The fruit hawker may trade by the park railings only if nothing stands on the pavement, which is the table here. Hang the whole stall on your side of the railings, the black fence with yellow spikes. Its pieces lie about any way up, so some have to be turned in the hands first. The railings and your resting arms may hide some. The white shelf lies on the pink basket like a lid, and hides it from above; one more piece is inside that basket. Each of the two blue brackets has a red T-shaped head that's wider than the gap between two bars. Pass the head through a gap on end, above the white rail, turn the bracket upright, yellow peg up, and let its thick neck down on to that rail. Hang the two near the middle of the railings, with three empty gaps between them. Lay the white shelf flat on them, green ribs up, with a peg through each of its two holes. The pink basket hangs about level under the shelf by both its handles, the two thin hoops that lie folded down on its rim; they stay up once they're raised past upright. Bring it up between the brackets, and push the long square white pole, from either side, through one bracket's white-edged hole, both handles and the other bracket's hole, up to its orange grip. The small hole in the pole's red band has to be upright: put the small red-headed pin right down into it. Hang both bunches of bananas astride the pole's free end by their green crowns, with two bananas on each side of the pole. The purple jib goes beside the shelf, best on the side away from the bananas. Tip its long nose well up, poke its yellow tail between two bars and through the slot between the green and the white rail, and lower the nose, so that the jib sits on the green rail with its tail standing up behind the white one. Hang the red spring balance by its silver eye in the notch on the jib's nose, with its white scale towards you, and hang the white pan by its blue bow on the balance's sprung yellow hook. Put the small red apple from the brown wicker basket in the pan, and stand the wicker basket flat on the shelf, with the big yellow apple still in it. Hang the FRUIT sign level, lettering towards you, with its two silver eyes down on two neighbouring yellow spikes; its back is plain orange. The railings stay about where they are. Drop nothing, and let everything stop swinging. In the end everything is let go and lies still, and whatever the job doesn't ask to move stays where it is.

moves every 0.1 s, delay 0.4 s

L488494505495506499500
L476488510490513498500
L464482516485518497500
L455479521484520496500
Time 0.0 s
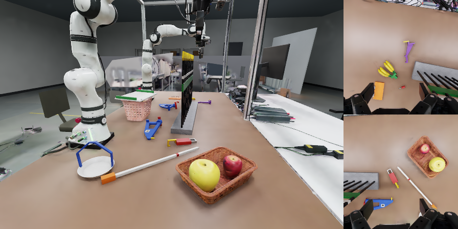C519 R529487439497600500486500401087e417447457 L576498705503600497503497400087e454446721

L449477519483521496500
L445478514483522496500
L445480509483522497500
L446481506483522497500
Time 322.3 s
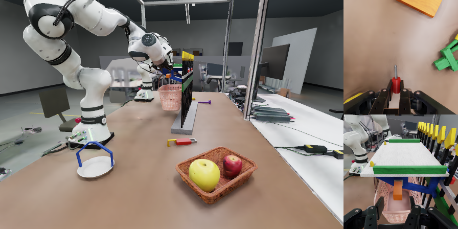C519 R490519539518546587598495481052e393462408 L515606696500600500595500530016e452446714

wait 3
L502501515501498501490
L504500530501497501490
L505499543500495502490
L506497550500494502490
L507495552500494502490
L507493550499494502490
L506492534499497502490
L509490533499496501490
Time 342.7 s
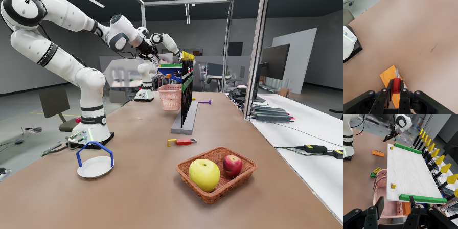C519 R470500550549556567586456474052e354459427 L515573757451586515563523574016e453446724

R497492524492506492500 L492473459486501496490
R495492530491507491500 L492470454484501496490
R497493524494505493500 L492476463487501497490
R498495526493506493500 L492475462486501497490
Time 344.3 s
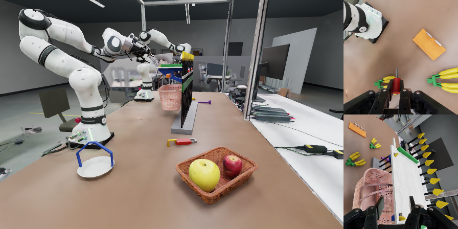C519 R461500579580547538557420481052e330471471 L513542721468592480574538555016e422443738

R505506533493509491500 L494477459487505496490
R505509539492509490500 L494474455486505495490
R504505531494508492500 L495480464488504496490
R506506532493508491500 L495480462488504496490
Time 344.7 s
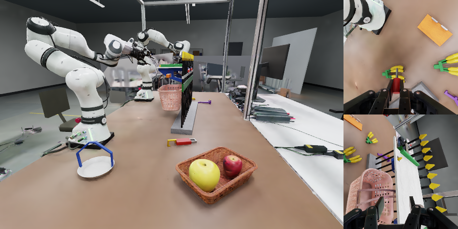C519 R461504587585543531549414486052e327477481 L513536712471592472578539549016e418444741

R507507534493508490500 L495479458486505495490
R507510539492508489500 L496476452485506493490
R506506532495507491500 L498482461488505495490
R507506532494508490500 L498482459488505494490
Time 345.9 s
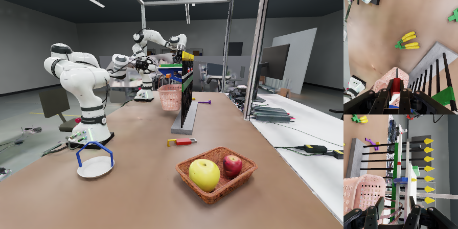C519 R466519613597522509522402504052e330505512 L511517681482586452591533524016e408447746

R497493505 L496490454489507492490
R499495504 L495489447487509490490
R501498502 L495492458490507493490
L495495457490507493490
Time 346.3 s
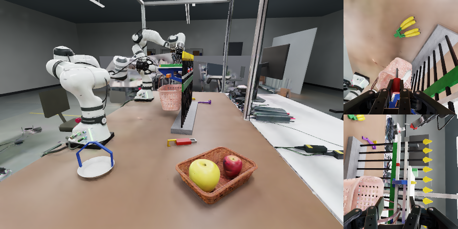C519 R466518614598520508520402504052e330508514 L511513672486583446595526517016e407448747

L496497455490507492490
L496498450489508491490e508497498
R499502500 L496500458491507493490e507497497
R498502500 L497504463492506494490
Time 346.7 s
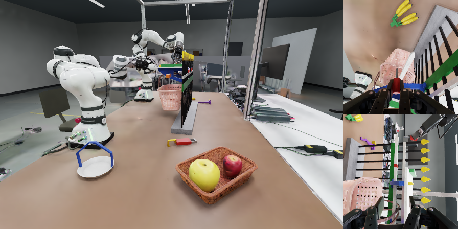C519 R466516615598520506520402502052e331508515 L510510660490580441598517507016e407448748

R498502500 L501506468493505495490
R498502500 L502507469494504496490
R498502500 L502508471495504497490
R498502500 L502507474495503498490
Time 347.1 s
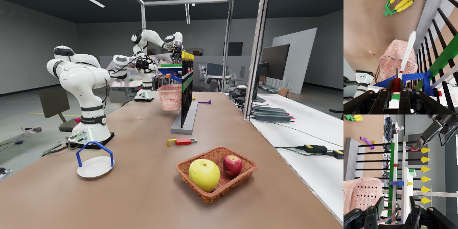C519 R466516615598520506520402502052e331507515 L508509650493577437600509499016e408448749

R498502500 L502506476495503498490
L502506478496502499490
L502506480496502499490
L502505480496502499490
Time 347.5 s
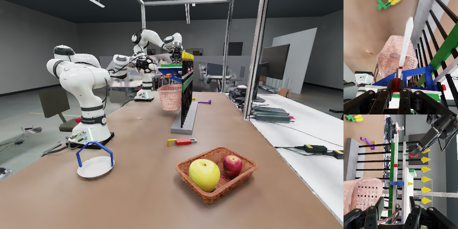C519 R466516615598521507521402502052e331507515 L508511643495576435600502494016e409447748

L502505480496502499490
L502505483496501500490
L502504485497501501490
L501504488497500502490
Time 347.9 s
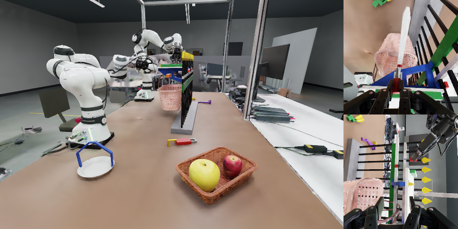C519 R465516615598521507521402502052e331507514 L508512640496575434600499492016e410447748

L502503489497500502490
L502502489497500502490
L502502489497500502490
L502503491
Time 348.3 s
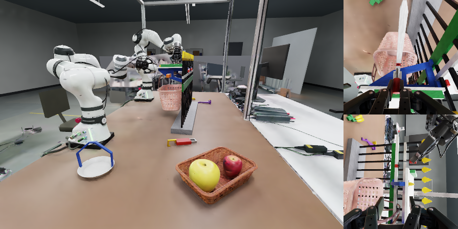C519 R465516615598521507521402502052e331507514 L509512638496575434600497491016e411447747

L502502494
L502501497
L502498499
L501497500
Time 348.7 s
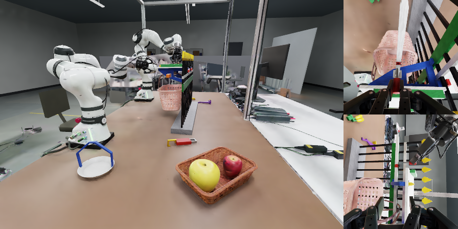C519 R465516615598521507521402502052e331507514 L508513636496574432600498491016e412446747

L501496500
L500497500
L500498500
hold
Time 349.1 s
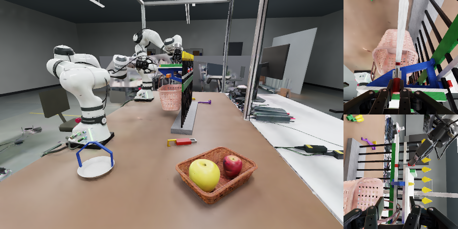C519 R466516615598521507521402502052e331507514 L509514635495573432600499491016e413446746

hold
hold
hold
L498502499
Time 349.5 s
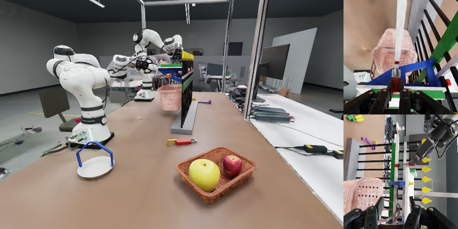C519 R466516615598521506521402502052e331507514 L509513635495573432600498491016e414446746

L498504497
L497506496
L498508495
L499510497
L500510498
L500511499
L500511500
L500510500
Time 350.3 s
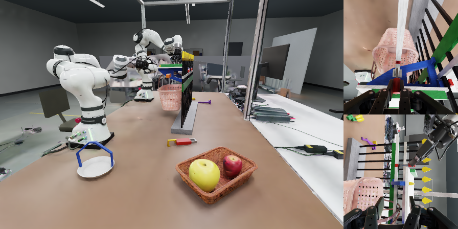C519 R465517615598521507521402502052e331507514 L508514634494573432600499491016e414446746

L500508501
L500506501
L500506501
L500505501
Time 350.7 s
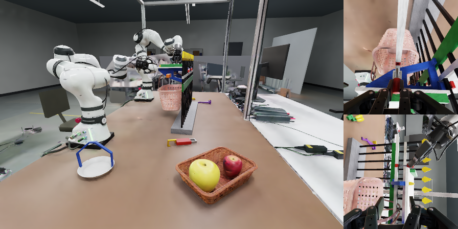C519 R465517615598521507521402502052e331507514 L508515634494573432600500490016e415445745

L499505501
L499505501
L498503501
hold
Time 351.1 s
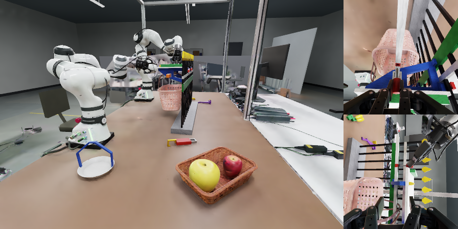C519 R465517615598521507521402502052e331507514 L509515634494573432600499490016e415445745

hold
L499498500
L499498500
L499498500
